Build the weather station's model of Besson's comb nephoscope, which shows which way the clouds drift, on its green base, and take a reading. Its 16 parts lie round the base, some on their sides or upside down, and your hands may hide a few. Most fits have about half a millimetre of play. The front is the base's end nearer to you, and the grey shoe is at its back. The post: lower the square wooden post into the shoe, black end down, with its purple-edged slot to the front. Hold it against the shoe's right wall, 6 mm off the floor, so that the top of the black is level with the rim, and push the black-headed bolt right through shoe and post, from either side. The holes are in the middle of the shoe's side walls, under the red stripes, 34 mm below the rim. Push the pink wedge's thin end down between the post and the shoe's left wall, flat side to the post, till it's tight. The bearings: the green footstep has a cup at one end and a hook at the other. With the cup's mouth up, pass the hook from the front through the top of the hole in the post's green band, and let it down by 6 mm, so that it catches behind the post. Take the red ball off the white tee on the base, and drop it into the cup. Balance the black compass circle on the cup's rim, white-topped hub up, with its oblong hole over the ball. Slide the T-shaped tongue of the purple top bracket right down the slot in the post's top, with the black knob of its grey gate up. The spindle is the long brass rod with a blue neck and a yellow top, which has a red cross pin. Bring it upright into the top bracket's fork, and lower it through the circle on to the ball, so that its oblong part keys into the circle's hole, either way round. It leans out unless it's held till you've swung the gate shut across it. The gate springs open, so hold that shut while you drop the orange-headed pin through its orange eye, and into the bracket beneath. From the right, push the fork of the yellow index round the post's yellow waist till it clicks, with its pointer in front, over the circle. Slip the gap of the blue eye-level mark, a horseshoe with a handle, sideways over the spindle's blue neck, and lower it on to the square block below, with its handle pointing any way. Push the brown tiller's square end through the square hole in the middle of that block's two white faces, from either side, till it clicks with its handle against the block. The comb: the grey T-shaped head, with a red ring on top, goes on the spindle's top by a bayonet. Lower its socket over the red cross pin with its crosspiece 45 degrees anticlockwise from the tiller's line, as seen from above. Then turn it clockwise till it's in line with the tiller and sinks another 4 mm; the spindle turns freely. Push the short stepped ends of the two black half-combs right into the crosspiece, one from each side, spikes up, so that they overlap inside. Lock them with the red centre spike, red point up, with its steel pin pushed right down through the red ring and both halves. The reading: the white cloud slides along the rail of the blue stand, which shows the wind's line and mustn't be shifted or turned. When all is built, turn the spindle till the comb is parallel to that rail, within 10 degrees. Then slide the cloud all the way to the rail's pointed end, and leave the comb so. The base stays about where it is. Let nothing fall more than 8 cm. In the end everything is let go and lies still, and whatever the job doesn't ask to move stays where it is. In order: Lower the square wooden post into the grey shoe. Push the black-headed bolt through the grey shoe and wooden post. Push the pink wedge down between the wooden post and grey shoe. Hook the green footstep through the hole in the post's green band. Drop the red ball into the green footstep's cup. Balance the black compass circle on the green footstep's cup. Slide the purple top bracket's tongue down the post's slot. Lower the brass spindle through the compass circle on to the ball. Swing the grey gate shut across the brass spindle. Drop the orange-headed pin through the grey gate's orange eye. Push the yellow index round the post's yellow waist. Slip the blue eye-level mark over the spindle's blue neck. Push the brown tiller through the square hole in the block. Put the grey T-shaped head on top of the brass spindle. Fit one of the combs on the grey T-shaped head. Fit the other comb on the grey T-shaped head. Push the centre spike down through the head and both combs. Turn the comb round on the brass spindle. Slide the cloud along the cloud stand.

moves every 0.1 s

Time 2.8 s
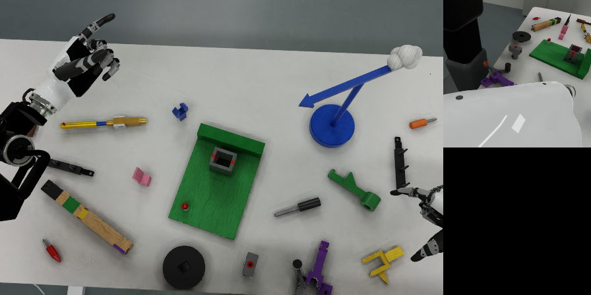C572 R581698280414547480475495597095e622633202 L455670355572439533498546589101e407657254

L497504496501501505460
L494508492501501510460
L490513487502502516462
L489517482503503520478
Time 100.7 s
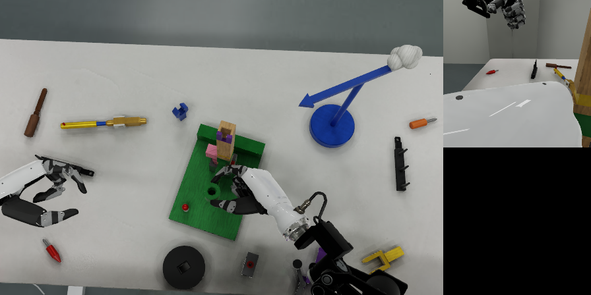C572 R499710296400507499499502600032e596683227 L444682286594517470530498595027e380644212

R502505501
R501506501
R501506501
R501505501
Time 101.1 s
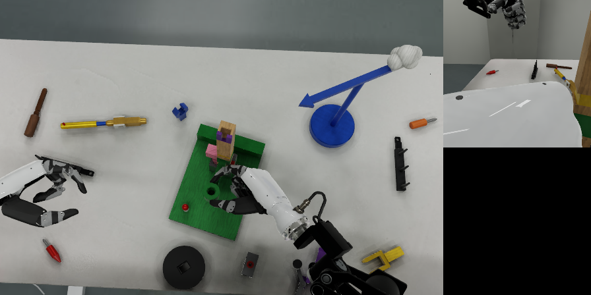C572 R498710296400506499499502600032e596684227 L444682286594517470530498595027e380644212

R502505501
R502505501
R502505501
R502505501
R503505501
R503505501
R502505501
R502505501
R503505501
R503505501
R503505501
R503505501
R504504501
R505504500
R506503500497501499490
R506503501496501500490
R503505501499501499490
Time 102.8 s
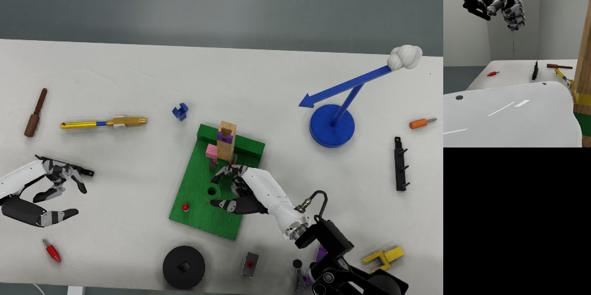C572 R499710296400506499499504600032e596683227 L444682286594517470530498595028e380644212

R502507501503501498490
R502505501500501499490
R503501501495501500490
R503502501497501500490
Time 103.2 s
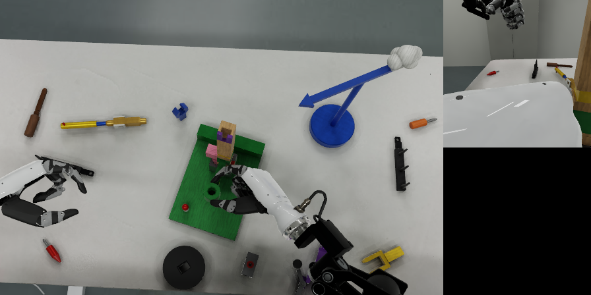C572 R499711296400506499499505600032e596683228 L444682286594517470530498595028e380644212

R502504501502501499490
R502504501
R502502501
R502502501
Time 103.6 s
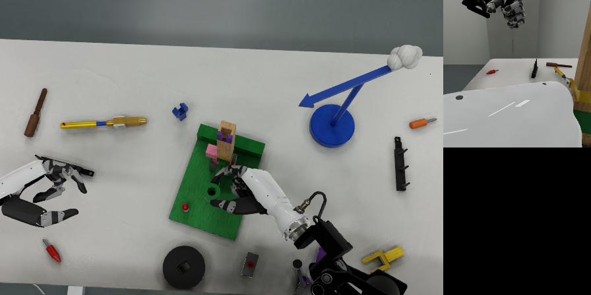C572 R499711296400506499499503600032e596684227 L444682286594517470530498595028e380644212

R502502501
R502502501
R502502501
R502502501
R502502501
R502502501
R502502501
R502502501
R502502501
R502502501
R501501500
R501500500
R500498499
R499496499501500499490
R499495498
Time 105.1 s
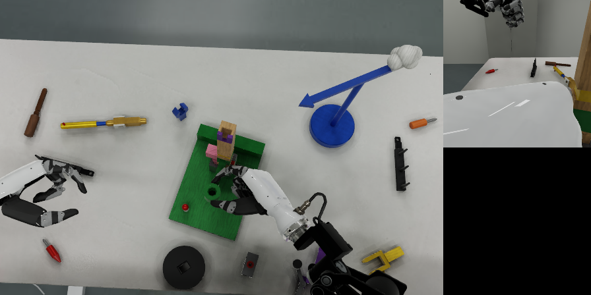C572 R499711296400507500501504600032e596684227 L444682286594517470530498595028e380644212

R499495500
R499496501
R498497501
R498497501
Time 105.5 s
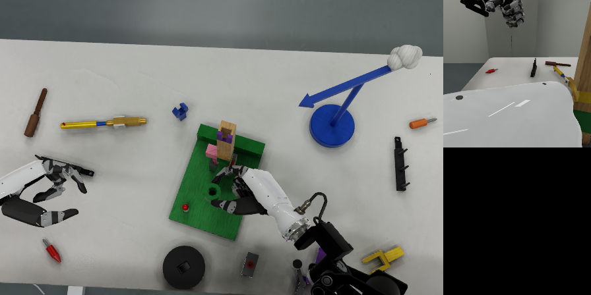C572 R499711296400508500500503600032e596683227 L444682286594517470530498595028e380644212

R499497501
R499497501
R499497501
R499497501
R499497501
R499497501
R499497501
R499497501
R499497501
R499497501
R499497501
R499497501
R500498502
R500498502
R500499502500500501490
R500500502
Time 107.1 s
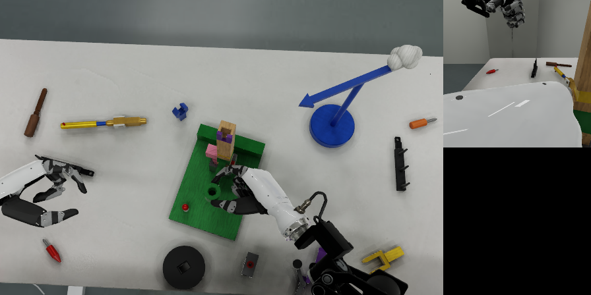C572 R499711296400507499500503600032e596683227 L444682286594517470530498595028e380644212

R501500501
R501501501499500500490
R501502502
R500502502
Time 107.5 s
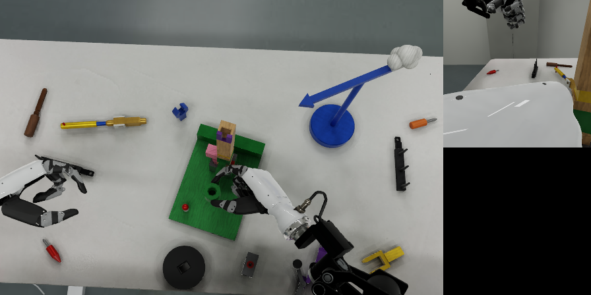C572 R499711296400506499499504600032e596683227 L444682286594517470530498595028e380644212

R500502501501501499490
R500502501
R500501501
R500501501
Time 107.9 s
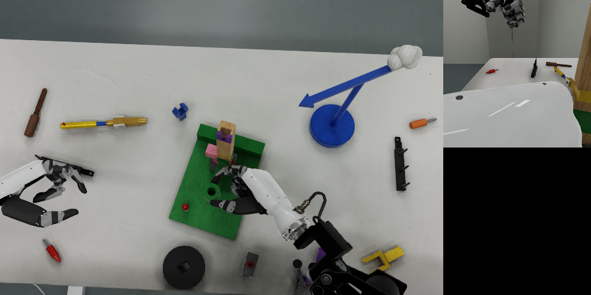C572 R499711296400507499500503600032e596684227 L444682286594517470530498595028e380644212

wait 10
R501501501499500500490
R502500501
R502499501498500501490
R502498501497500501490
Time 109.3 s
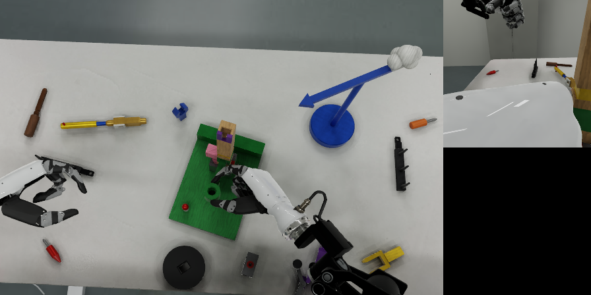C572 R499711296400506499499506600032e596684227 L444682286594517470530498595028e380644212

R501500501500500500490
R500502501504500499490
R500500501501501500490
R501498502496501501490
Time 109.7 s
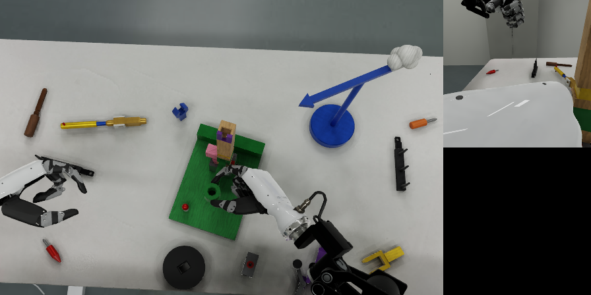C572 R499711296400506499500505600032e596684227 L444682286594517470530498595028e380644212

R501498501498500500490
R501501501502500499490
hold
hold
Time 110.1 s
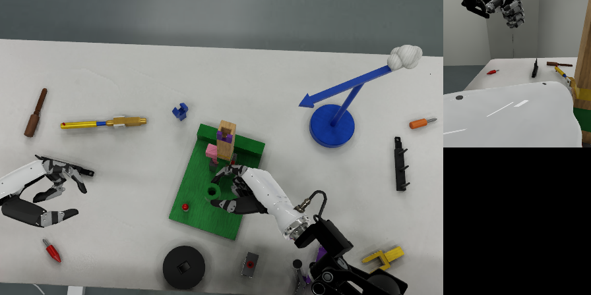C572 R499711296400506499499505600032e596683228 L444682286594517470530498595028e380644212

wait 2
R500499501
R500497500
R499496500
R499496499
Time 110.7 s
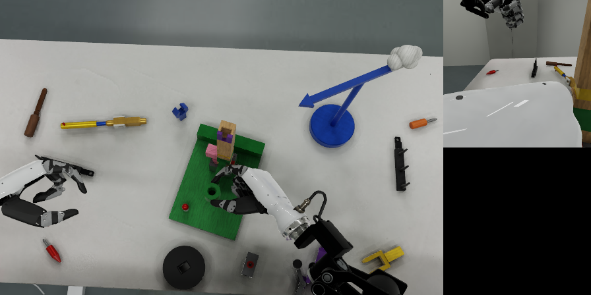C572 R499711296400506500500506600032e596683228 L444682286594517470530498595028e380644212

R499495499
R499494499
R499495500
R499496501
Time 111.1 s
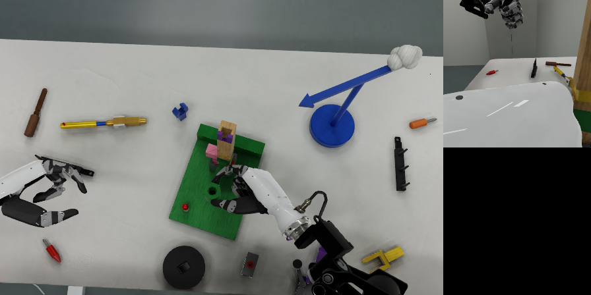C572 R499710296400507500500506600032e596683228 L444682286594517470530498595028e380644212

R499496501
R499496501
R499497501
R499497501
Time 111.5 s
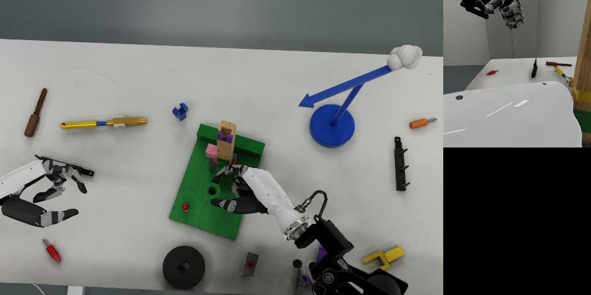C572 R499710296400507500500506600032e596683228 L444682286594517470530498595028e380644212

R499497501
R499497501
R499497501
R499497501
R499497501
R499497501
R499497501
R499497501
R499497501
R499497501
R500498502
R500498502
R500499502
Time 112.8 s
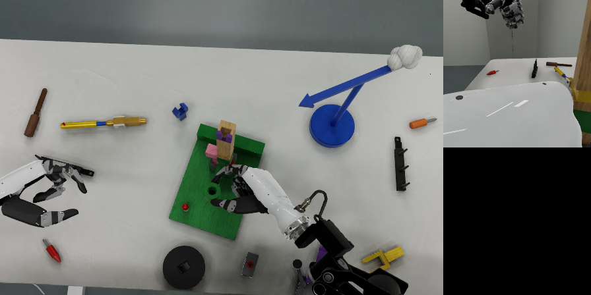C572 R499710296400507499500505600032e596683228 L444682286594517470530498595028e380644212

R501500501
R501500501499500500490
R501501501
R501502501
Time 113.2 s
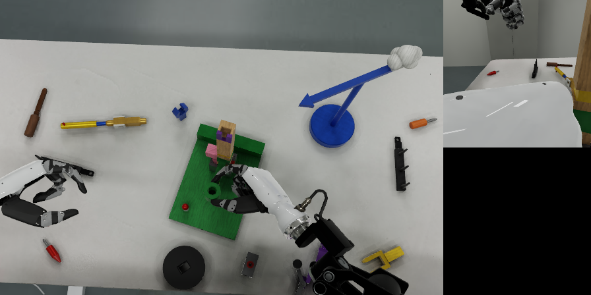C572 R499710297400506499499506600032e596683228 L444682286594517470530498595028e380644212

R500502501
R499503501501501500490
R500503501
R500502501
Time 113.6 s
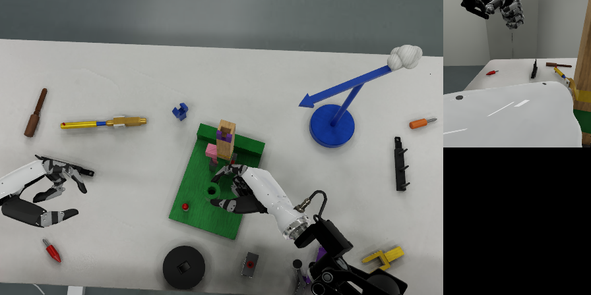C572 R499711297400506499500505600032e596683228 L444682286594517470530498595028e380644212

hold
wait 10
R501501501499500500490
R502500501498500500490
R502500501497500500490
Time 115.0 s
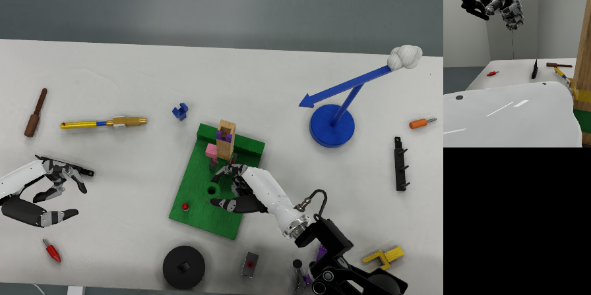C572 R499710297400505499499506600032e596683228 L444682286594517470530498595028e380644212

R502500501497500500490
R501502501500501499490
R500503501503501499490
R501501501500501500490
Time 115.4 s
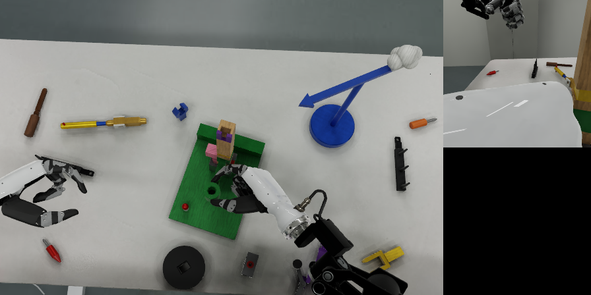C572 R499711297400506499499506600032e596683228 L444682286594517470530498595028e380644212

R502499502496500501490
R501500502498500500490
R501502501502501499490
R501502501
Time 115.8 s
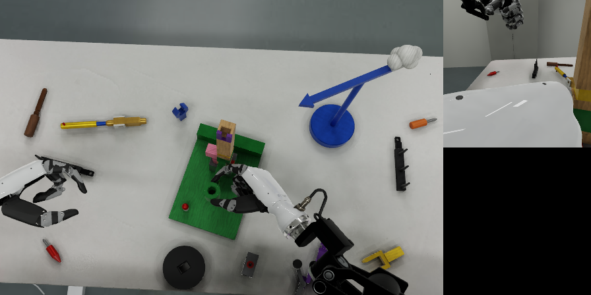C572 R499711297400506499499507600032e596683228 L444682286594517470530498595028e380644212

hold
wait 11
R500500501
R500498501
R500497500
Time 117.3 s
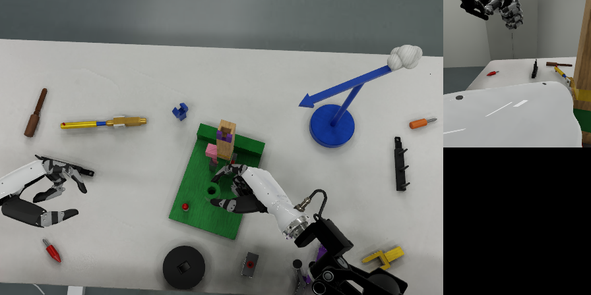C572 R499711297400506499500507600032e596683228 L444682286594517470530498595028e380644212

R499497500
R499496499
R499495499
R499495500
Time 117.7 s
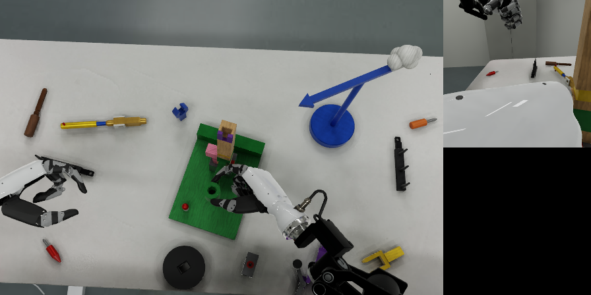C572 R499710297400507500501508600032e596683228 L444682286594517470530498595029e380644212

R499496502
R499496501
R499496501
R499496501
R499496501
R499496501
R499496501
R499496501
R499496501
R499497501
R499497501
R499496501
R499496501
R499497501
R499499500502500500490
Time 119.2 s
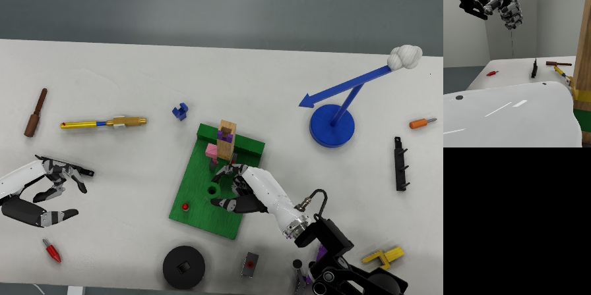C572 R499710297400507500500507600032e596683228 L444682286594517470530498595029e380644212

R499501500503500500490
R499502500504500500490
R499503499504500499490
R499504499
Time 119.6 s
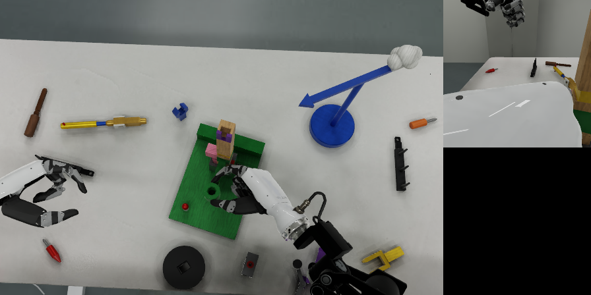C572 R499711296400508500500502600032e596684228 L444682286594517470530498595029e380644212

R499504500
R500504500
R500505499
R500505499
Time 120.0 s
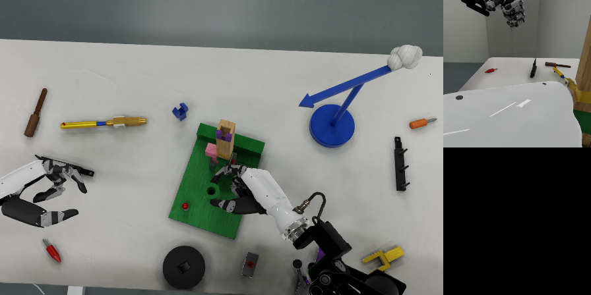C572 R498711297400507500500501600032e595684227 L444682286594517470530498595029e380644212

R500504499
R501504499
R501504499
R500504499
R500504499
R501504499
R501504499
R500504499
R500504499
R501504499
R501504499
R500504499
R500502499
R500501500498500500490
hold
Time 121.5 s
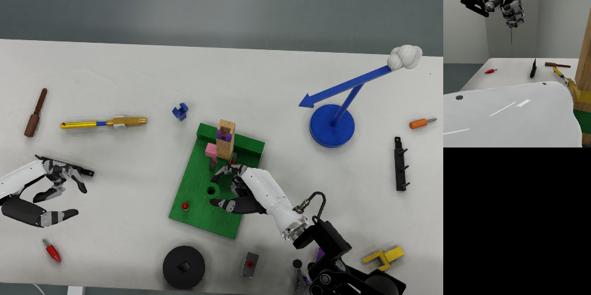C572 R498711297400507500500502600032e595684228 L444682286594517470530498595029e380644212

R501502499497500500490
R501502499
R500503499500500500490
R500504499
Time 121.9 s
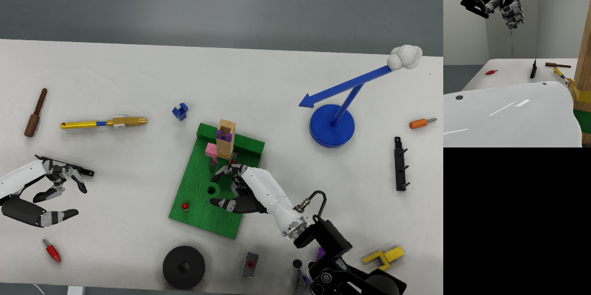C572 R498711297400506500500504600032e595684228 L444682286594517470530498595029e380644212

R500503499
R500503499
R500503499
R500503499
R500503499
R500503499
R500503499
R500503499
R500503499
R500503499
R500503499
R500503499
R500502498
R499502497
R498502497
